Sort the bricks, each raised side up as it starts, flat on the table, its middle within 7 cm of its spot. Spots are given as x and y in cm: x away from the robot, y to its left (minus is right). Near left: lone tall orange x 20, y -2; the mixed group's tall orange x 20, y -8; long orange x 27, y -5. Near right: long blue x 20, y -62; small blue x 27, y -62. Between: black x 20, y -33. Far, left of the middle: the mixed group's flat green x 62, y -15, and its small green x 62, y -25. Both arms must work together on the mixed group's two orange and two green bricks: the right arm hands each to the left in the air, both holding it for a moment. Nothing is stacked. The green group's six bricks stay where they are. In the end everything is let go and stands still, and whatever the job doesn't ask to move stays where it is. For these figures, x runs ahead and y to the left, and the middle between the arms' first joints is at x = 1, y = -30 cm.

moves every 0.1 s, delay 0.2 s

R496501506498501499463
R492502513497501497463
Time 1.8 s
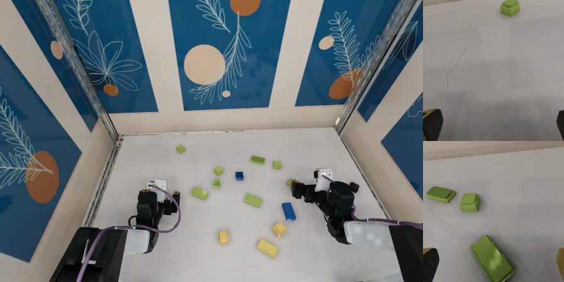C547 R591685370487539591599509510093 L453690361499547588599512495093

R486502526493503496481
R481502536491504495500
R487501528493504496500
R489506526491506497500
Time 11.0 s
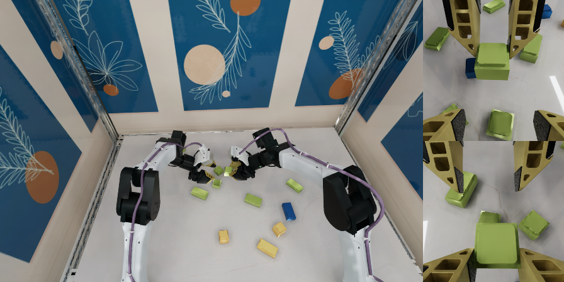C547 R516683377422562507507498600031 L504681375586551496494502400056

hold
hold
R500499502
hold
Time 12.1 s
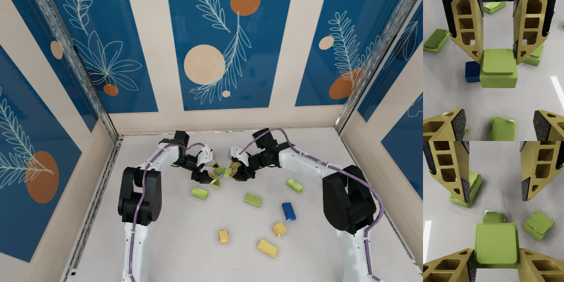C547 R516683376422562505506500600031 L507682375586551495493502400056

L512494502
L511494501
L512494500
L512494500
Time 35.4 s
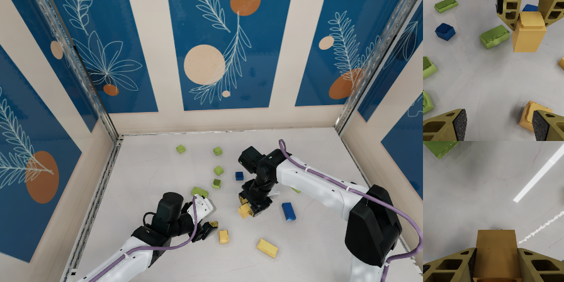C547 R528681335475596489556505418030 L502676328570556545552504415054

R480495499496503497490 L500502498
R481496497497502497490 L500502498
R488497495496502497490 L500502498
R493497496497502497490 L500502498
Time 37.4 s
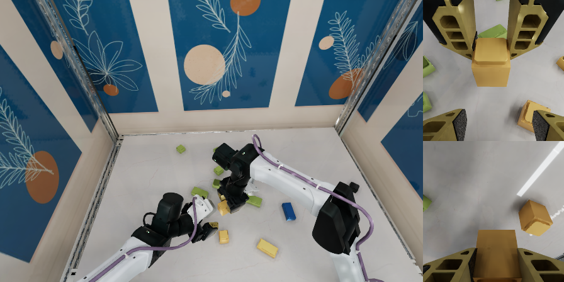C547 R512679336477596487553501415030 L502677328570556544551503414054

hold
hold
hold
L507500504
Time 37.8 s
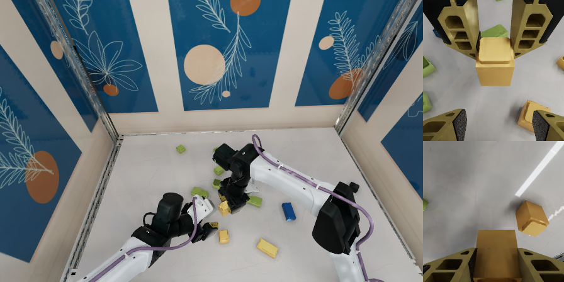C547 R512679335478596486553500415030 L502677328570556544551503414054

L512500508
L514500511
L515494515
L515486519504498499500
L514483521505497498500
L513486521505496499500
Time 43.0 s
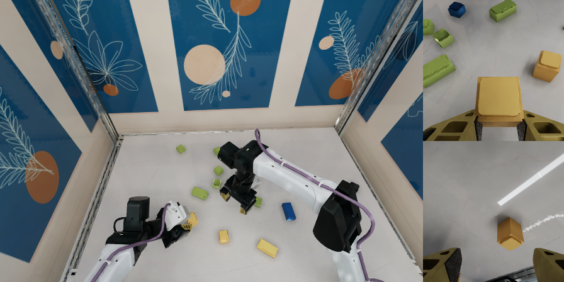C547 R519679336484597484578503437056 L480680324570557543548508413028

R517497486501483496500 L483503469498515495490
R518497485502481496500 L473506470497513494490
R520496484503478497500 L480512471498513493490
R520495482503474497500 L491516472500513493490
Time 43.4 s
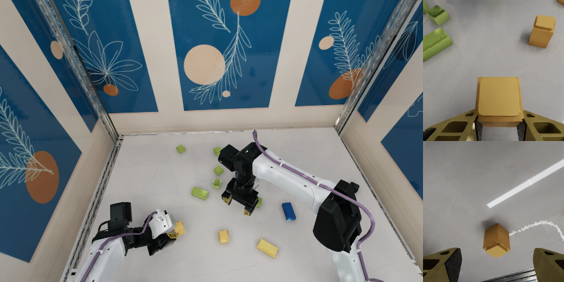C547 R522681335489598483586501448056 L469685319570560538542507410028

R519493481505471498500 L502514478501511492490
R517493482505470499500 L507513484500507492490
R517494482506469499500 L510509486499504492490
R515495485506469501500 L509507490499501492490
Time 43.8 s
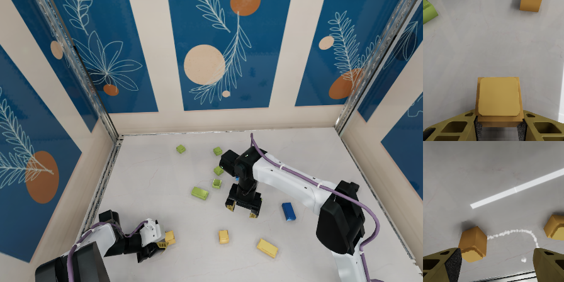C547 R527684331496598482595498468056 L462694315573561530534507406029

R515496487507469501500 L507503493500500493490
R513496489507469502500 L506503493499500493490
R512497490508469503500 L504502492497500495490
R511497490508469503500 L504502492496500496490
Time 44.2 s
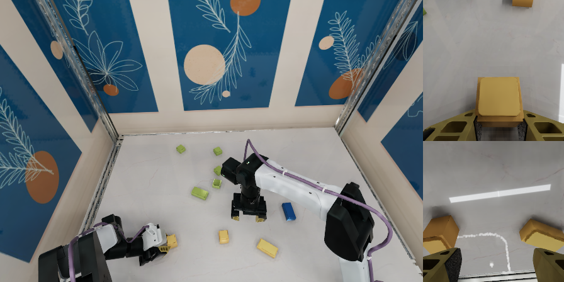C547 R531685326502599483600497496056 L464697314576558530532507405029

R511498490508469504500 L503502491496500497490
R510497491508469504500 L503502491496500497490
R510498491508469504500 L503502491496500497490
R510498491508469504500 L502502490496500498490
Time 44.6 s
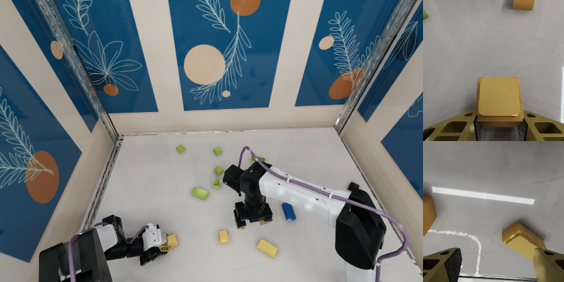C547 R535687323505599487597498523056 L464697314577557530532508405029

R510499491508468505500 L502501490496500498490
R509499491507468505500 L502501491495500498490
R509499492507469505500 L503501491495500499490
R507499493507471505500 L503501491495500499490
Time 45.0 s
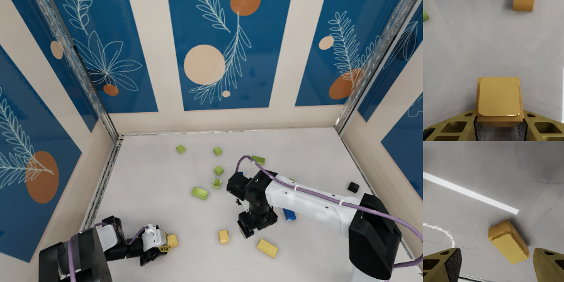C547 R539688319506600492587499549056 L464697314577555531532508406029

R505498495506477505500 L503501492495500499490
R504498496506480505500 L503501492495500499490
R504498496506481505500 L502501494496500500490
R505498495505481504500 L501501496497500500490
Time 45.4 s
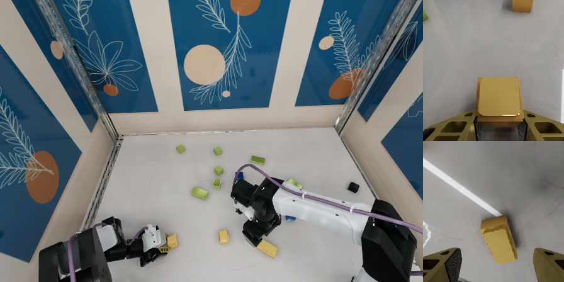C547 R541689317505600495573500569056 L464697313578555531532507406029

R504497496505484504500 L500501498
R503497497505485504500
R504498495505485504500
R503497496504488503500
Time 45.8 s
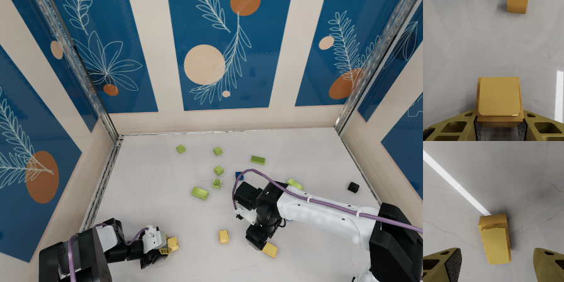C547 R542690316503600498562500579056 L465698312578555529532504405029

R501496498504492503500
R500495500504495503500
R501495499504496503500
R501495499503497503500
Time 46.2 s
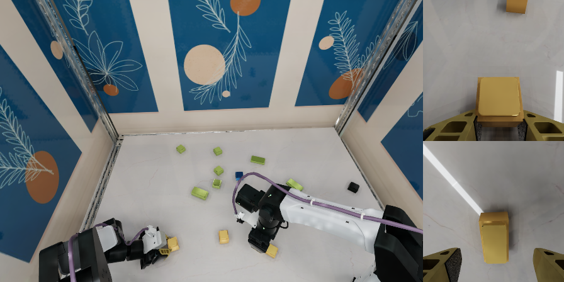C547 R543691315502600498555500584056 L465698312578555529532503405029

R501495499503497502500
R500496499503498502500
hold
hold
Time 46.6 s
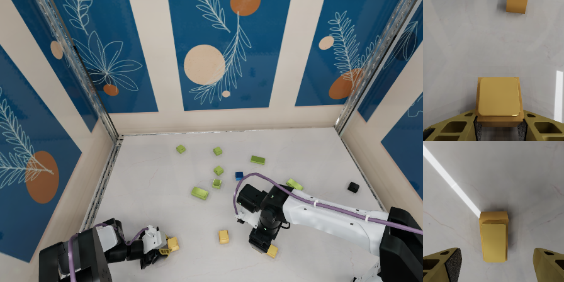C547 R543690315500600500553499585056 L465698312578555529532503405029

hold
hold
hold
hold
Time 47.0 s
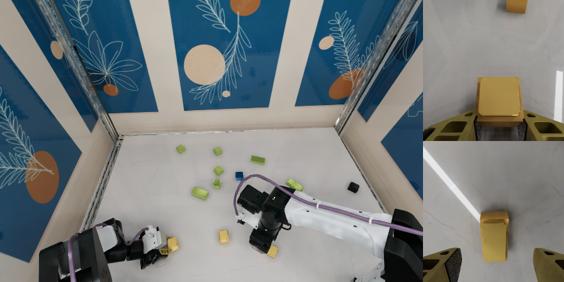C547 R543690315500600502552499585056 L465698312578555529532503405029

R497506502501500501500 L499500501501500501527
R493512505502500503500 L499500501501500501527
R494521504502500503500 L499499502501500500523
R494528503 L502495504502500497500
R496529501 L503493505503499496500
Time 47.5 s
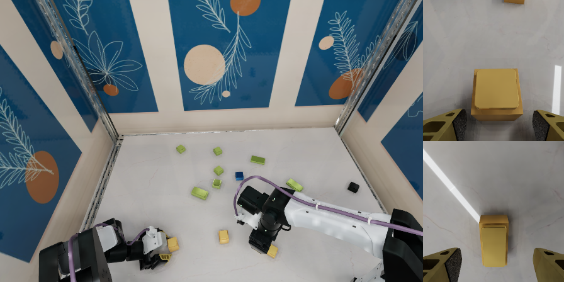C547 R543692316498600503552498585056 L464699311576559527531503405055

R496528501500499500500 L503493505503499496500
R499526499498499498500 L502493505503499496500
R502525497497500496500 L502494505503499496500
R503519497497500497500 L502494504502500497500
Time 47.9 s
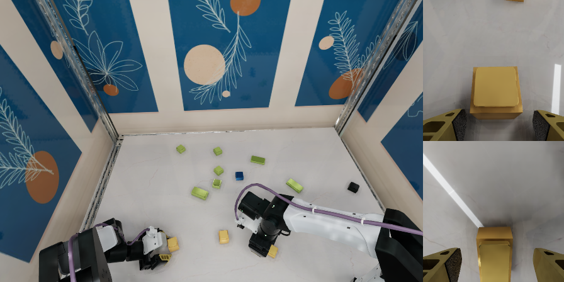C547 R543698315497600504552498586056 L464699311576559527531503405055

R502514498497500497500 L501496503
R500510499 L501497502
R500509499 L500498502
R500509499
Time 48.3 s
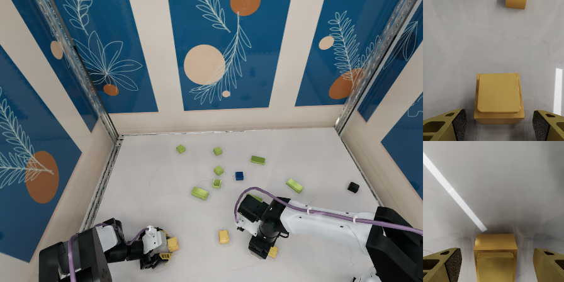C547 R543701315498600503551498586056 L465698311578557528532503405055

R500508499
R500506500
R499503500 L501501498
R498500501500500501460 L500501498
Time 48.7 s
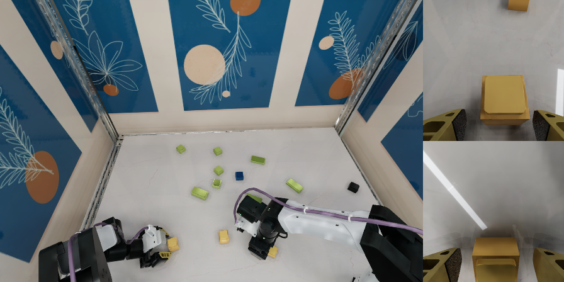C547 R544703314500600502551499586056 L464698312578556529532504405055

R498499501500500501460 L500501498
R498499501500500501464
R499499501500500501472 L501501498
R499499501500500500473
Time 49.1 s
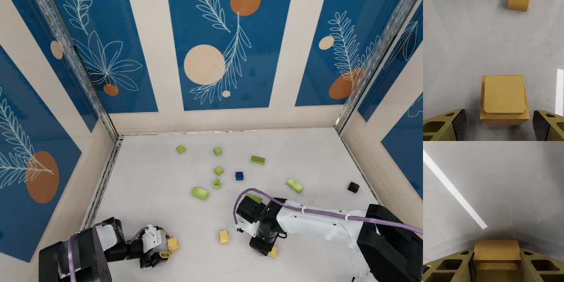C547 R544704314500600501551499586029 L464698312578556529532504405055

R499499501501500500473
R499489501
R499479501
R498465503500504500490
R499455502499509500490
R503462499499509499490
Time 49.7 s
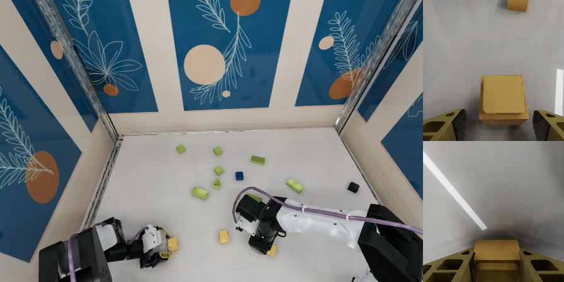C547 R542702316499600502551498586029 L465698312578556528532504405055

R506469499498515498490
R507475500497521497490
R503477504498526498490 L500495499
R501481508498529498490 L500489499
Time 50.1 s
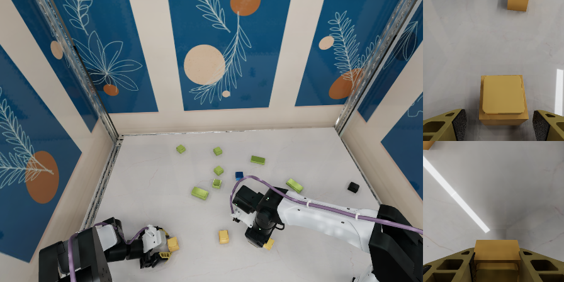C547 R539693318498600503557498582029 L465698312578556528532504405055

R502488508497530497490 L500483500
R503493508495531496490 L498478502
R502495508495531496490 L503470503502498503500
R501495508496532496490 L509464502500496505500
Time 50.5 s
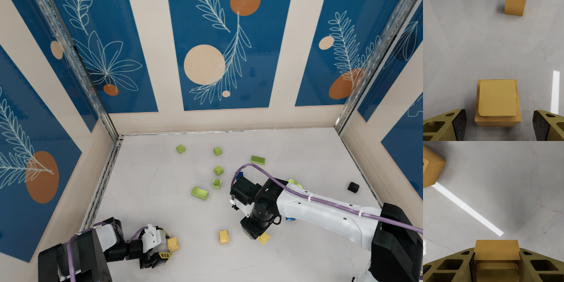C547 R536687322496600505574499567029 L465695311578556527532502405055

R501495508496531497490 L523467504497490508500
R501496507496530497490 L532475507493485510500
R504497504496524497490 L524488508491483508500
R504497503497523497490 L521498516491477507500
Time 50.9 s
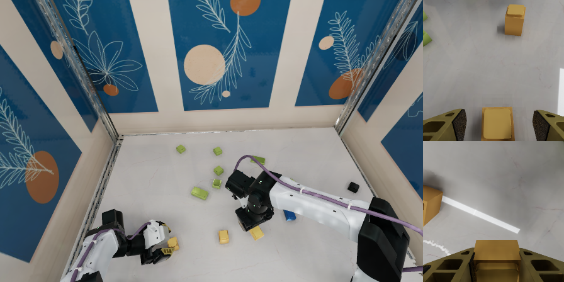C547 R533686325497600504588500548029 L468686312576558530531508405055

R504497503497523497490 L521501523492472507500
R503497504497522497490 L523500525497475507500
R503498505496523497490 L525492532504471503500
R503498506496523497490 L527489539508468498500
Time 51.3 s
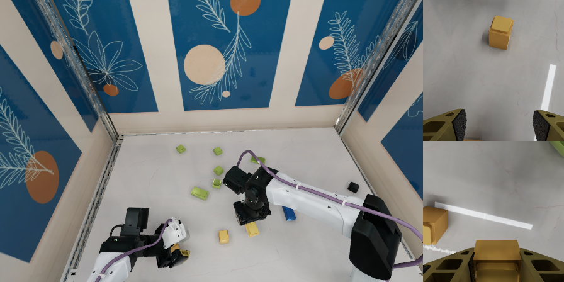C547 R531685328498600504596501527030 L483684308567569526537498407055

R504498504496522497490 L527488538511470496500
R503498505496523497490 L531482541515469491500
R502498505496525497490 L535477545519467487500
R503498504496522497490 L530476541518472486500
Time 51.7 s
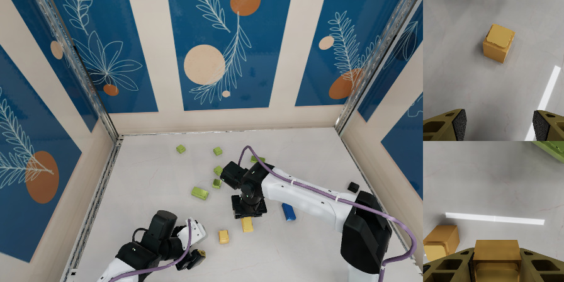C547 R529684331498600504600502510030 L492686309559574533551498414055

R504499503496522497490 L532471542519471485500
R505498502496522497490 L531468542518472485500
R504498503496521497490 L535465539519474484500
R506499501496516497490 L526461536518478484500
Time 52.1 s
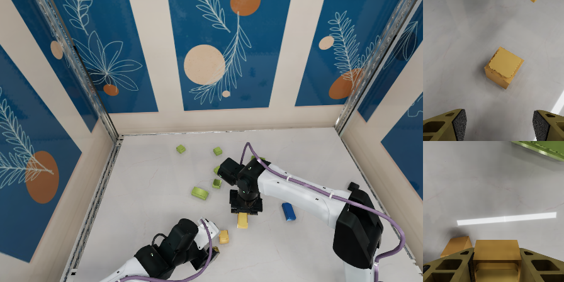C547 R527684334498600504600502492030 L501689312552572545564502423055

R506500501496517497490 L526455537518479483500
R506500501496518497490 L527452536517481483500
R504499502496518497490 L529456532515483484500
R505499501496516497490 L525459528514485485500
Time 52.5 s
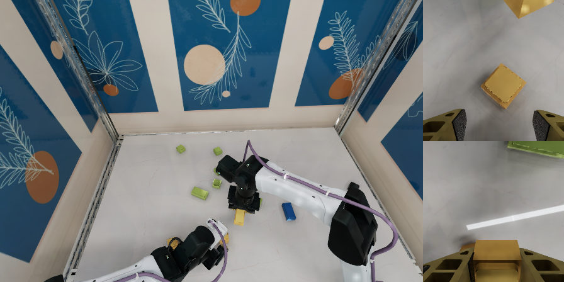C547 R525683336498600504597503478030 L507690315545570555573506432055

R505499501496516497490 L519461525513487485500
R506500501495517496490 L516462523513489485500
R505500503495519497490 L514463522512491485500
R506501501495516496490 L514464521512492486500
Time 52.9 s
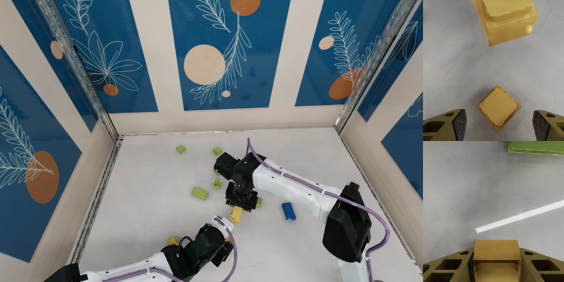C547 R523683338498600505594504466030 L510689317542569560578507437055

R507500499495516496490 L515464520512493486500
R507500499496516497490 L515464520512493486500
R508500497496513497490 L514467518511494487500
R509501496496509497490 L512472515509495489500
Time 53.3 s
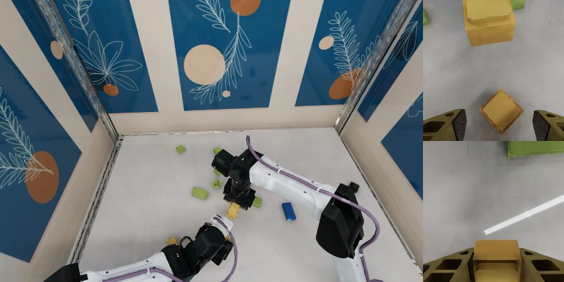C547 R522683340498600504590504456030 L510688318541568561579507439055

R509501496496507496490 L509479511507497491500
R509501496496505496490 L508485507505499493500
R509501496496505496490 L506490504503500495500
R509501495496504496490 L504494502502500497500
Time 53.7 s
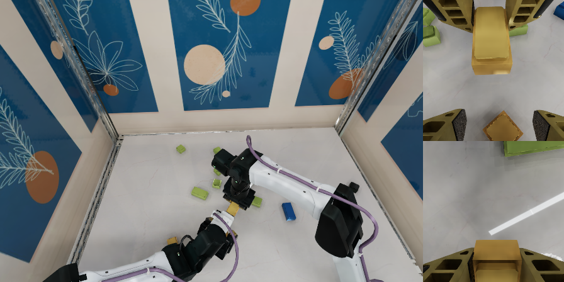C547 R522682341498600504586504450030 L513682322542560568583505444055

R508501496496504497490 L502497500
R506501497497502498490
R503500498
hold
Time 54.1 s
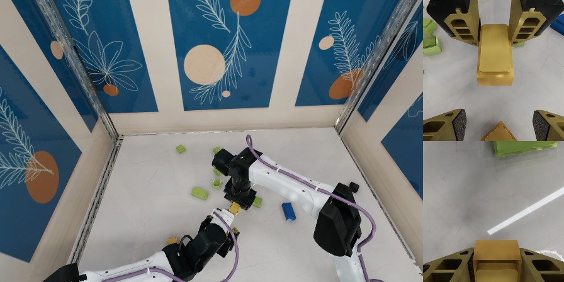C547 R523683340501600502585500447030 L514679323544556570583504444055

hold
hold
hold
L504500506
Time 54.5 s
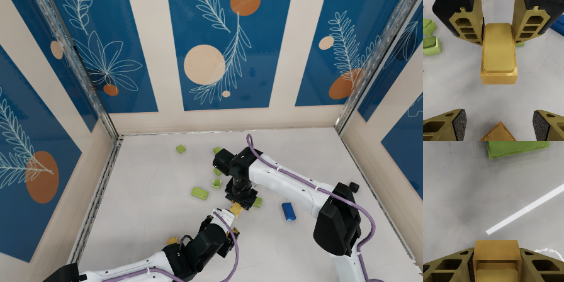C547 R524682340502600501584499446030 L514679323544556570583504444055

L508499511
L510499513
L510501513
L507503513
L506504512
L507504510
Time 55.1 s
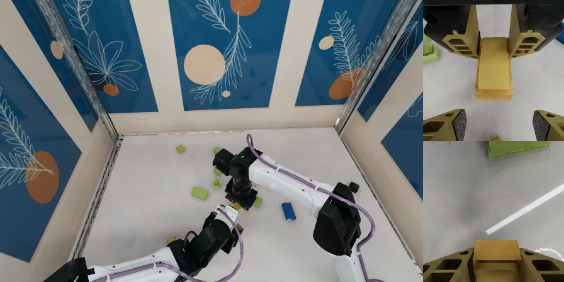C547 R524683340502600500584499446030 L517678326544555571584504445055

L507504507499503501500
L507503507499503501500
L507504508499504501500
L506504507499504501500
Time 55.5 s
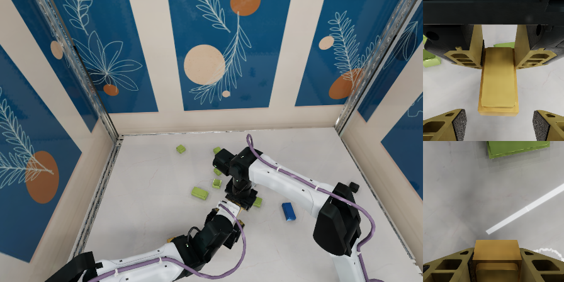C547 R524683340502600500584499446030 L518678329543555571585504447055

L505505505499504501500
L504505502499504501500
L504505501499503501500
L503505501499503501500
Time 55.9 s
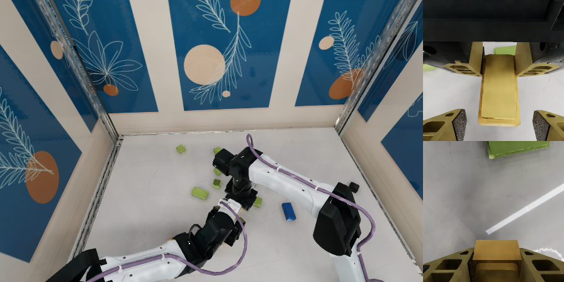C547 R524683340502600500584499446030 L519678331543555571584503447055

L503505501499503501500
L502504501499503501500
L502502501
hold
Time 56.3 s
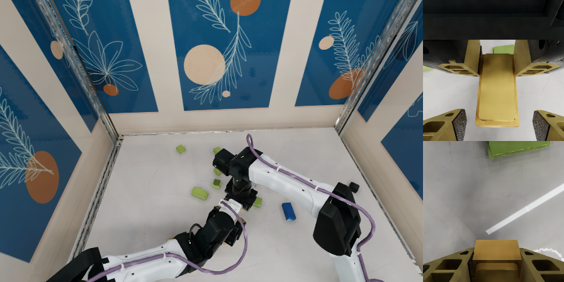C547 R524683340502600500584499446030 L519679331544556571584504445055

hold
hold
hold
hold
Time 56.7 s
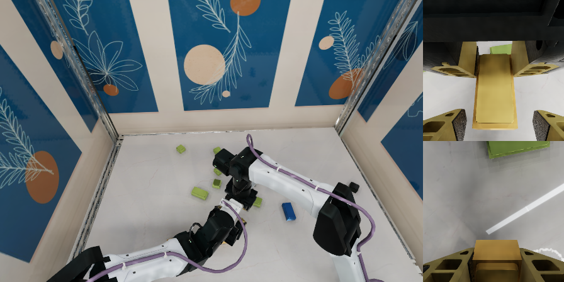C547 R524683340502600500584499446030 L520679331545556570583504444055

L499500500500499500460
L499500500500499500460
L499500500500499500464
L500500500500500500471
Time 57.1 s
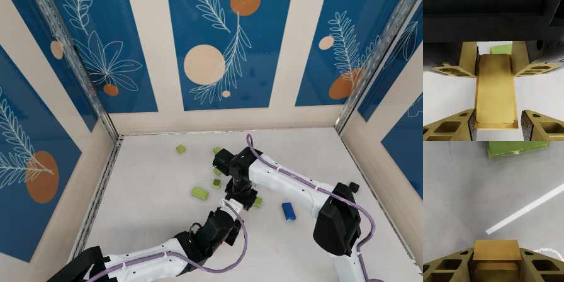C547 R524682339502600500584498446030 L520679331545556570583504444033

L500500500500500500472
L500500500500500500472
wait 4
R499500501501500501527
R499500501501500501527
R499500501501500501523
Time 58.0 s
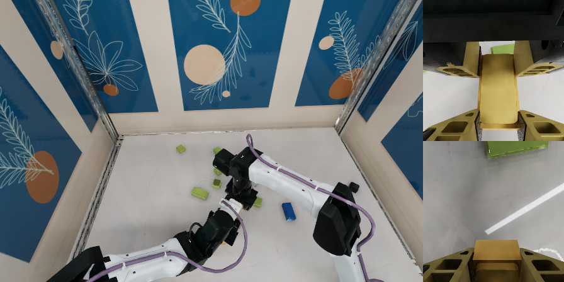C547 R525682339502600500584498446031 L520679331545556570583504444028

R502500499
R503500498
R503500497
R509497503 L494500492
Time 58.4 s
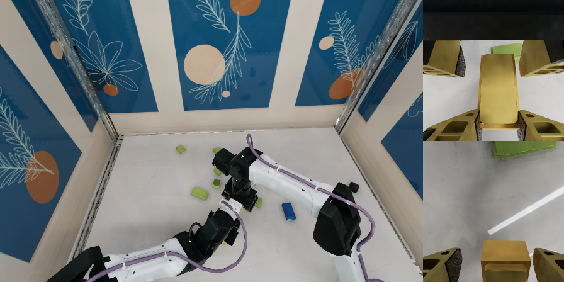C547 R523683340500600502584501446056 L520679331545556570583504444028

R514493510 L489501484
R527494513501495498500 L474502481500503500490
R538494513502490497500 L460504479499506501490
R539495508503488497500 L459507482499507502490
R537492505505485498500 L457511487498510504490
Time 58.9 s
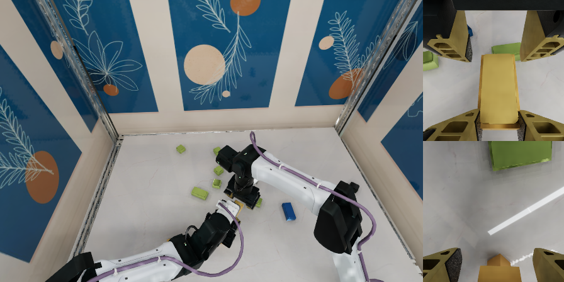C547 R526683343500600501584501446056 L518678329546555570583503444028

R534490506509483499500 L457518487496514506490
R535491507510482499500 L454522486495517507490
R537494508511482498500 L457523484495520506490
R538496510511482498500 L461523481494523506490
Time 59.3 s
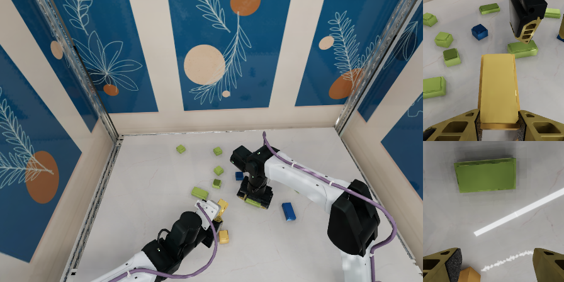C547 R539685343503600500590497457056 L502674329550551570580503441028

R538498510511481498500 L464524479494525505490
R537498509512481499500 L467523477493527504490
R537498509512480499500 L469520476494528502490
R536497509512480499500 L473516477494528500490
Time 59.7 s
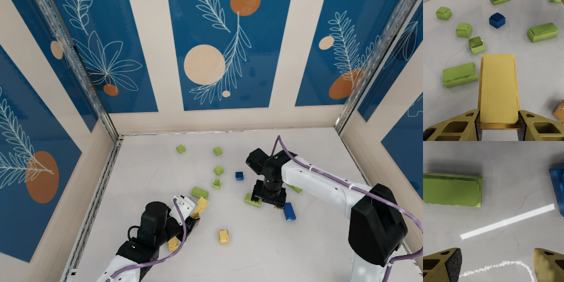C547 R549687342504600504595497469056 L487676332553552567576506435028

R534496511512480499500 L475510479496529498490
R533497511512481499500 L477507479497529496490
R532498510512481499500 L477507478497528495490
R528497510511483499500 L480511475497526494490
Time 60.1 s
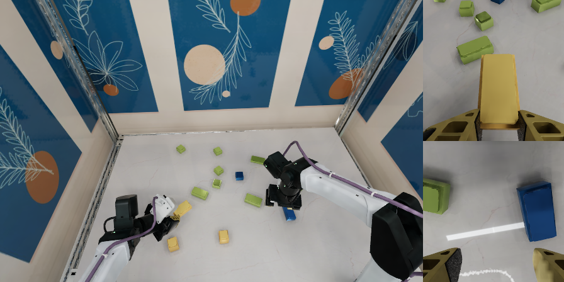C547 R561689342503600509599499485056 L471681333559558556565507424028

R523496509510485499500 L482514474497524493490
R517495510510487500500 L486514473496522492490
R510494508508491500500 L496517474496517491490
R505493508507494500500 L506516475496513490490
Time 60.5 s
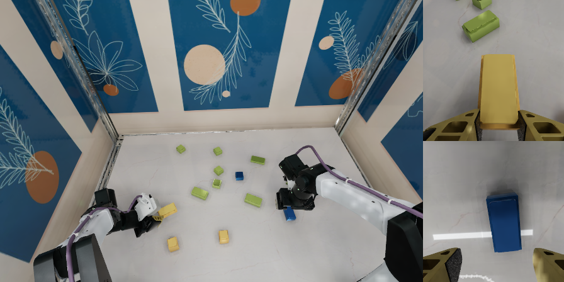C547 R572691342501599515600499500056 L454687335567561542546510412028

R501492508506496500500 L514514475495509490490
R501492506506497500500 L515511478494505489490
R501493505505498500500 L514508481493502489490
R502493505505499500500 L514507482493500490490
